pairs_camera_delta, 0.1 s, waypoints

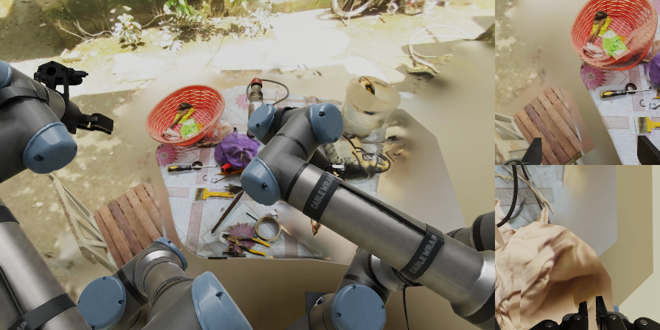R 243 63 766, 69 51 52, 70 -29 -65, 11. L -394 -88 729, 1 14 99, 100 2 -1, 87. Camera 973, 1 -57 -82

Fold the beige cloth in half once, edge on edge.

R: position x=+0 y=+0 z=+0 rotation rx=+0.0 ry=-0.3 rz=+0.0 grip=-11
